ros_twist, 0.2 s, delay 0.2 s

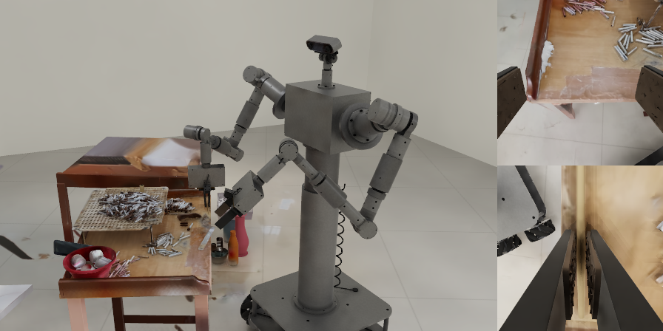R 428 -237 14, 0 0 -100, 92 -38 0, 7. L 607 229 187, 63 -31 -71, -45 -89 -1, 78. Base. Camera 1251 1479 872, -48 -81 -34, -86 51 0

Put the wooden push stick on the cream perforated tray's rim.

right_twist: {linear: {x: -0.007, y: -0.009, z: 0.023}, angular: {x: -0.03, y: 0.04, z: 0.00}}
right_gripper: {position: 0.000}
left_twist: {linear: {x: 0.000, y: 0.000, z: 0.000}, angular: {x: 0.00, y: 0.00, z: 0.00}}
left_gripper: {position: 0.078}
cmd_vel: {linear: {x: 0.000, y: 0.000}, angular: {z: 0.00}}
